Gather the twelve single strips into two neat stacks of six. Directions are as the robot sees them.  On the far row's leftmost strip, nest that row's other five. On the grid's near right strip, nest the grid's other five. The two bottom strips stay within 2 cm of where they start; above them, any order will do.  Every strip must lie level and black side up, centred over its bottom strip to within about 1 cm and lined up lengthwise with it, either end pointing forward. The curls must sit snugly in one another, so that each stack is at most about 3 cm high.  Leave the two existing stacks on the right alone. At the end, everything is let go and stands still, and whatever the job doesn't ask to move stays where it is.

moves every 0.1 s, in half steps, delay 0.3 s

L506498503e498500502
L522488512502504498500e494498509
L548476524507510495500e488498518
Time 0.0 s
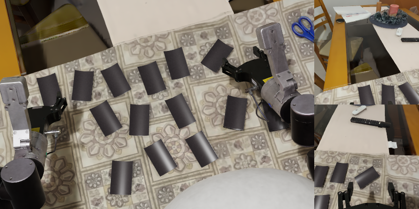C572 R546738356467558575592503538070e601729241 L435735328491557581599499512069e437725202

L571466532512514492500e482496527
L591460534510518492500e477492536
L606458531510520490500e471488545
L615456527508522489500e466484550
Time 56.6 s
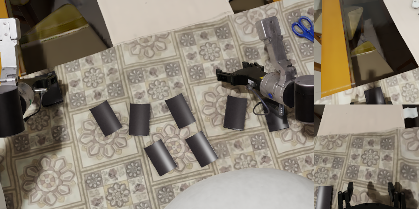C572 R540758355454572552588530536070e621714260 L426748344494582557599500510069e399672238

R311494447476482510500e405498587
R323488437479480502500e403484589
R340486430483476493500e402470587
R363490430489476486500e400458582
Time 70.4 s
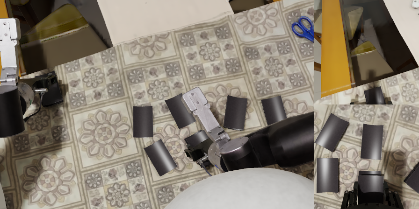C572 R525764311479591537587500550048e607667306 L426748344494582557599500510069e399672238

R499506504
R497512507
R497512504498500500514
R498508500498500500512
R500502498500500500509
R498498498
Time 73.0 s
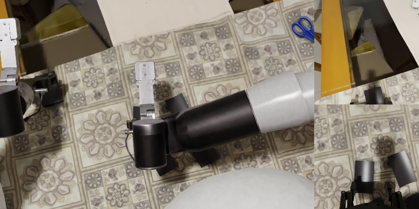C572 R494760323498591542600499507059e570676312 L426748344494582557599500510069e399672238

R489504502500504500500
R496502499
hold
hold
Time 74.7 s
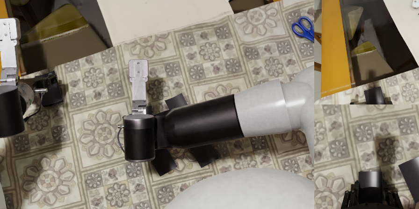C572 R490769328499591542600500504047e566684309 L426748344494582557599500510069e399672238

R534468484500486500490
R550468475502480502490
R553476480502482500490
R555482478500480500490
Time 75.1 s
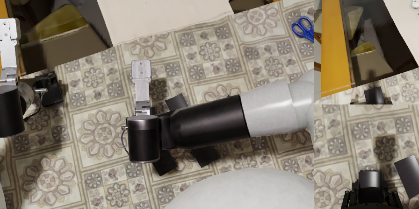C572 R493767326498591542600499507047e570683310 L426748344494582557599500510069e399672238

R560486473502476500490
R569488473502478498490e572462498
R542492484500486500490e541466500
R539492487502486500490
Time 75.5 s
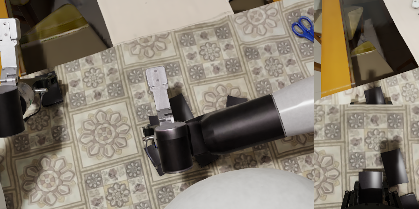C572 R503762320490591541597500522047e583679311 L426748344494582557599500510069e399672238

R547496481502482500490
R549500479500484498490
R540498483500486498490
R524498492500492500490
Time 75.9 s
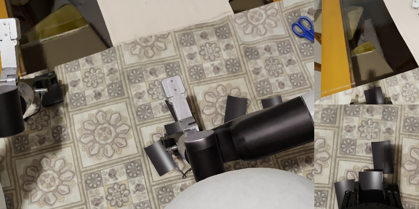C572 R513761315485591540594500535047e594673310 L426748344494582557599500510069e399672238

R519502496500494500490e517478497
R517504495502492500490e513478498
R519502498502492500490
R517502497502494500490
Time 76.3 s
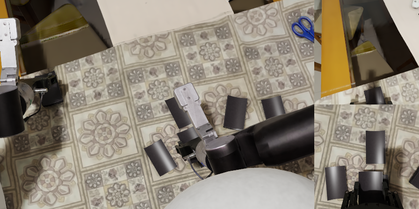C572 R520762311482591537590500543047e602670308 L426748344494582557599500510069e399672238

R515502499502496500490
R511502496500494500490
R513502498
R513502498502496500490e504486499
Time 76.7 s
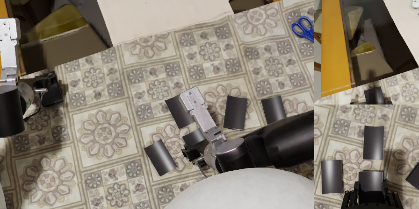C572 R523762310480591537588500547047e605668307 L426748344494582557599500510069e399672238

R506502499e500488502
hold
R498498502
R498498502
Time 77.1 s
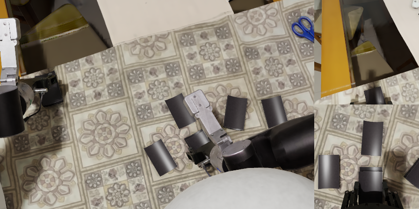C572 R526763309479591536587500549047e607666306 L426748344494582557599500510069e399672238

R498498502
hold
hold
R497504506
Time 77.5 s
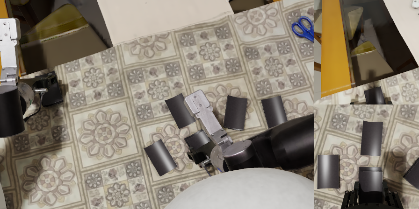C572 R526763309479591536587500550047e607666306 L426748344494582557599500510069e399672238

R494510509
R495510507500500498514
R498508502500498498513
R500502500498500500510
R502498500
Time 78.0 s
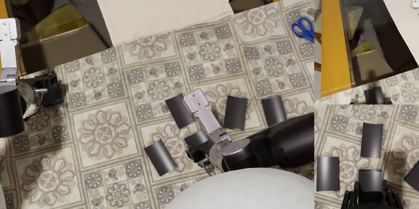C572 R525764311479591537587500550048e606666306 L426748344494582557599500510069e399672238

R492486498
R485474495
R458472486496498499500
R441476480494498497500e436492524
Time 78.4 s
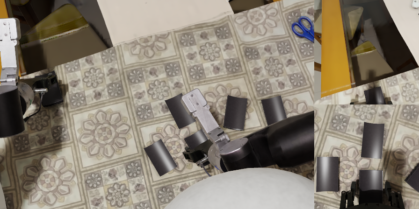C572 R525764310480591536587500550058e605666307 L426748344494582557599500510069e399672238

R450482486
R454490487498498500500
R456498485
R456498485496498499500
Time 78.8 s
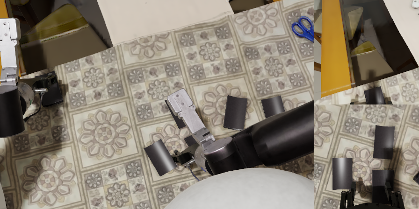C572 R517760307481592533586500550058e598665310 L426748344494582557599500510069e399672238

R466500487
R479500494
R483504493498500498500
R485506495
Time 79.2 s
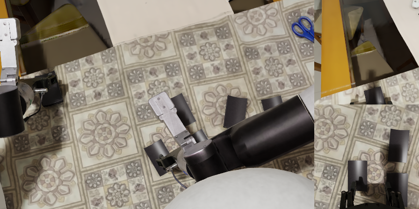C572 R509759305481593531586500551058e589666312 L426748344494582557599500510069e399672238

R483506495
R487506495
R487504495e492518498
R487504495498500500500e494518499
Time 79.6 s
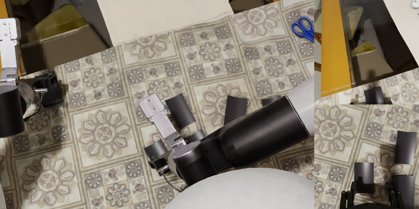C572 R505759304482593531586499551058e585667313 L426748344494582557599500510069e399672238

R487508493
R493504497
hold
hold
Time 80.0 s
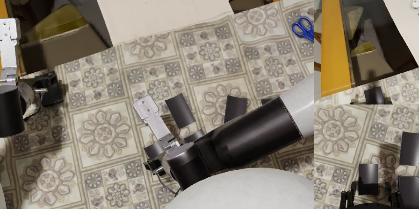C572 R502760303482594531586499552058e582669313 L426748344494582557599500510069e399672238

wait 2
R497516504
R494532509
R496540509
R498540510498500498500
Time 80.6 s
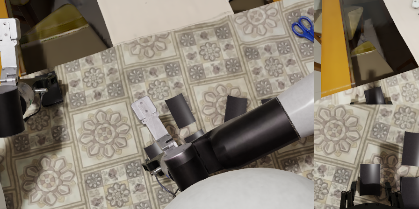C572 R501761303482594530586500552058e581670313 L426748344494582557599500510069e399672238

R499530506
R499518504
R500510502500500500477e507518497
R500506500500500500477e509516496
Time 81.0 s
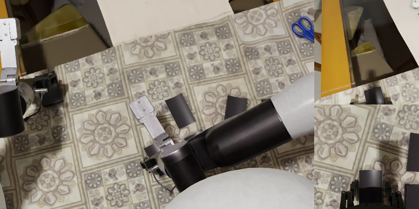C572 R500767305483594530586500551058e580673312 L426748344494582557599500510069e399672238

R502504500498500500485
R502502500498500500489
R508488502500500500489
R514474501500500500489
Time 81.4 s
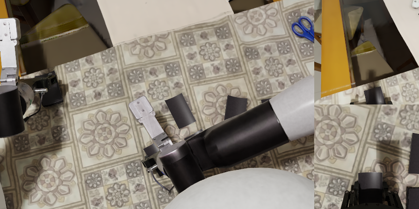C572 R500769305483594530586499551047e580675312 L426748344494582557599500510069e399672238

R535464507
R555462511
R553470512
R553482512500502500490
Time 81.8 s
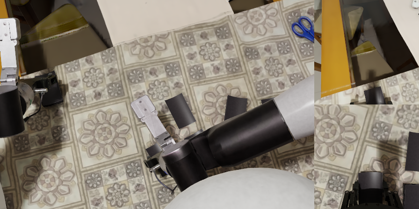C572 R502766305483594529586500552047e583674312 L426748344494582557599500510069e399672238

R555490511
R553494512
R543494508
R527496505
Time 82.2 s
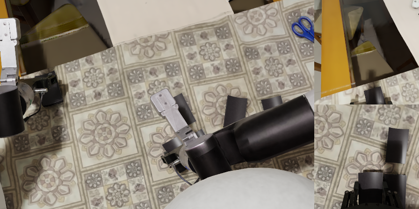C572 R513761307483594529586500551047e594669310 L426748344494582557599500510069e399672238

R521502506
R519506508
R519506506
R515504505500502500490
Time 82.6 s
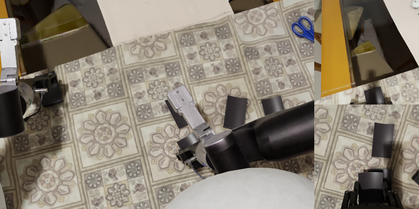C572 R520760308483594529586500551047e602667308 L426748344494582557599500510069e399672238

R515504505
R515504505
R516504503
R512504502
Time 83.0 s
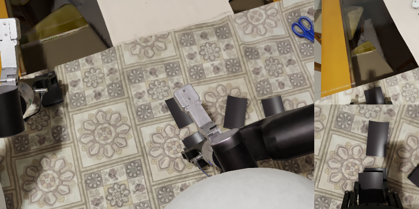C572 R523762309483594529586500550047e605667307 L426748344494582557599500510069e399672238

R506502503
hold
hold
hold
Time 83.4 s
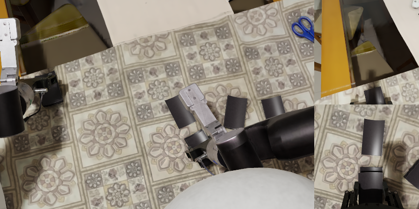C572 R525763309483594529587500550047e607667306 L426748344494582557599500510069e399672238

R501506506
R500512510
R499512506500500498514
R498508500500500498513
R498502498500500500510
R500498498
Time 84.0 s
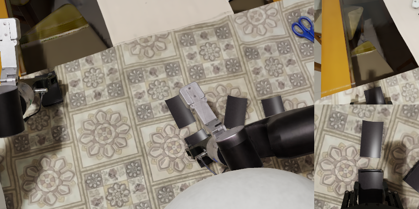C572 R525764311483594530587500550048e607667306 L426748344494582557599500510069e399672238

R497486507
R491474517498502500500
R478470540496504497500
R468474559496504497500
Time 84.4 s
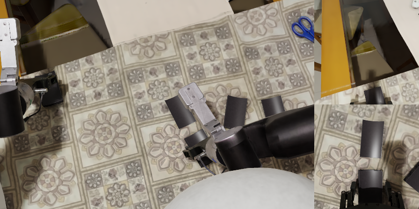C572 R525764311483594529587500550059e606667306 L426748344494582557599500510069e399672238

R472482550
R475490542498504500500
R476496538496504499500e480516506
R474496540498502500500e483520505
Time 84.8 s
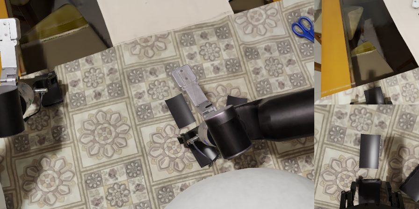C572 R522760319486595527588500548059e604665308 L426748344494582557599500510069e399672238

R481502527496502499500
R487500516
R489502512498502500500
R489504512
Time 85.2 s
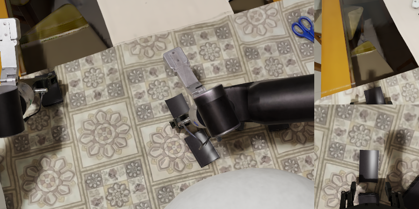C572 R518759327487596525589500546059e600666309 L426748344494582557599500510069e399672238

R487504512e494522501
R490504510e496526499
R493508507498502500500
R492506509
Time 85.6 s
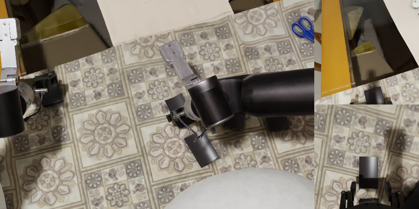C572 R516759330488596524590500545059e598667310 L426748344494582557599500510069e399672238

R490504508
R493502505
R496500501e500516498
R496500499e500516498
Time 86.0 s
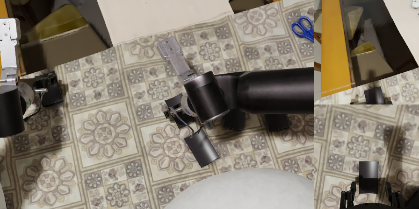C572 R515760332489596524590499544059e597670310 L426748344494582557599500510069e399672238

hold
hold
hold
hold
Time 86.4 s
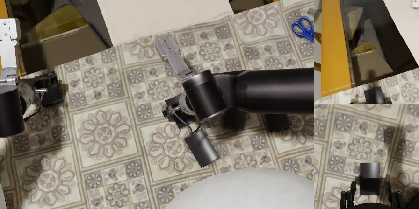C572 R514761333489596524590500544059e596672310 L426748344494582557599500510069e399672238

R497514504
R497530507
R495540503
R495542503
R496532501e493532495
R496522499e497530493
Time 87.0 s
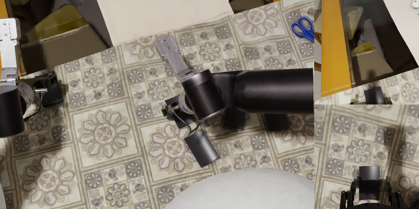C572 R513764334488596524590500544059e596674309 L426748344494582557599500510069e399672238

R497512495496502501476
R497506495498500500476
R496500497500500500485
R496500497500500500490
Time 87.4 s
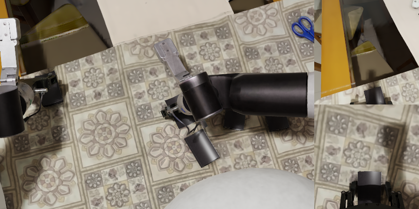C572 R513769335489596524590500544055e594678309 L426748344494582557599500510069e399672238

R502486490498498500490
R505472483498498500490e517502495
R516462469502498500490e533498490
R524468448500496502490
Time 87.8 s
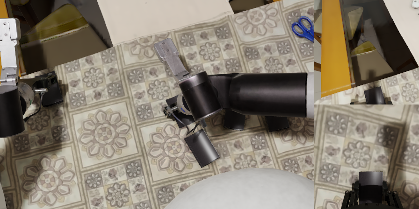C572 R513769335489597523590500544046e595678309 L426748344494582557599500510069e399672238

R526472448
R528478450500496500490
R526486450
R525494454502496500490
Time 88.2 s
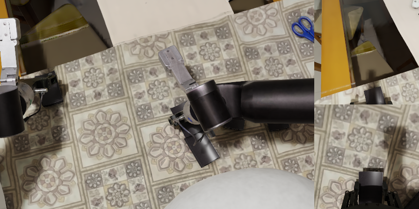C572 R517763327488597523589500546046e601677307 L426748344494582557599500510069e399672238

R522496461
R515498474
R512504482e506486501
R512508480500498500490e504484501
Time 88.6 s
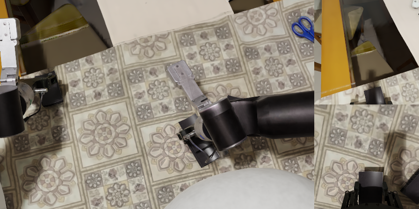C572 R521760318487596524588500548046e606676305 L426748344494582557599500510069e399672238

R511506484
R509504487
R507504487
R509506487
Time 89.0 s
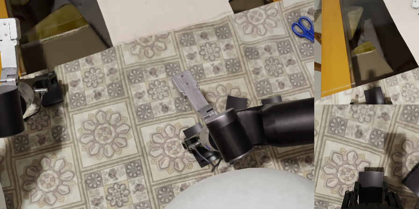C572 R524761313487596523587500549046e608674304 L426748344494582557599500510069e399672238

R509508487498498498490
R509506487e500490502
R506504491e500490502
hold
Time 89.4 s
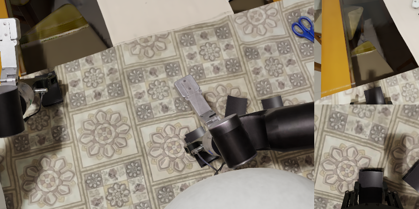C572 R525762311487596523587500549046e609674304 L426748344494582557599500510069e399672238

hold
hold
R496506501
R495512503
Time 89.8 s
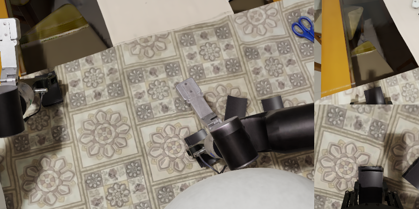C572 R526762310487597523587500550046e609674304 L426748344494582557599500510069e399672238

R497512504502500500514
R500508500500500500514
R500502498498500500511
R500498498
R507480503
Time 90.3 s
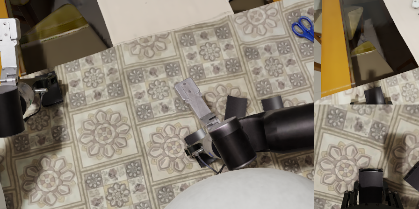C572 R525764311487596523587500550052e609674304 L426748344494582557599500510069e399672238

R515462509e519466496
R542446525502500500508e549452479
R566436535502500500508
R572448537502502500507
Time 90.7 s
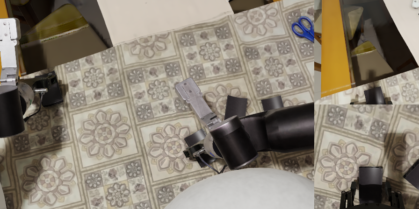C572 R526762310487597522587500550059e611672303 L426748344494582557599500510069e399672238

R559464534
R546476525
R537482521
R522488514
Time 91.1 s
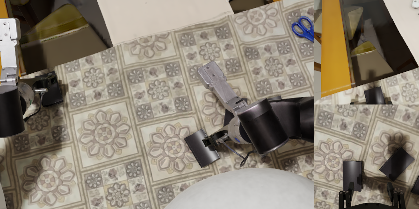C572 R538751315487597522586500551067e622665297 L426748344494582557599500510069e399672238

R520494512
R520496512
R520496512
R518496510
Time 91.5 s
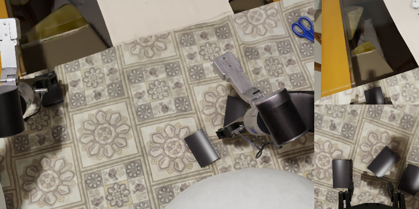C572 R544749319487597522586500551068e628663291 L426748344494582557599500510069e399672238

R517498509
R515498509
R515498509
R515498509
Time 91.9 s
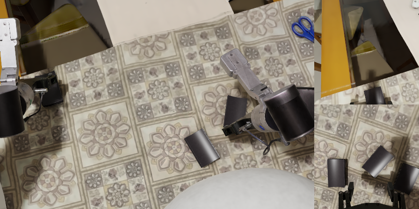C572 R547748320487597522586500551068e631662288 L426748344494582557599500510069e399672238

R511498506
R506498503
hold
hold
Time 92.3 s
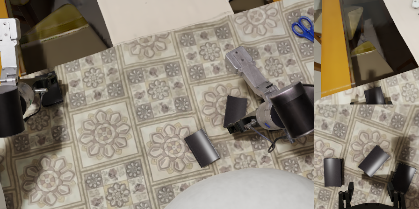C572 R550748321487597522586500551068e632662286 L426748344494582557599500510069e399672238

hold
hold
hold
hold
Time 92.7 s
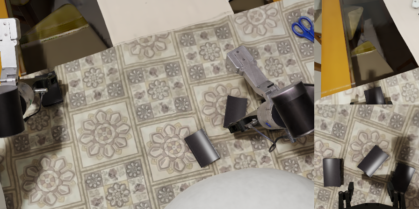C572 R550748321487597523586500550068e632662286 L426748344494582557599500510069e399672238

hold
hold
hold
hold
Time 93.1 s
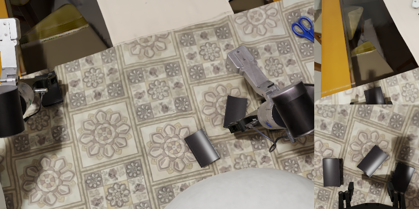C572 R550748321487597523586500550068e632662286 L426748344494582557599500510069e399672238

hold
hold
hold
hold
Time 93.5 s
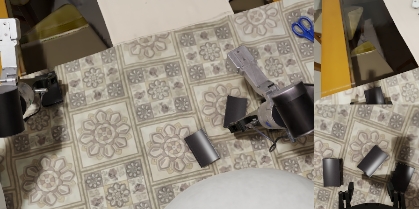C572 R550748321487597523586500550068e632662286 L426748344494582557599500510069e399672238

done
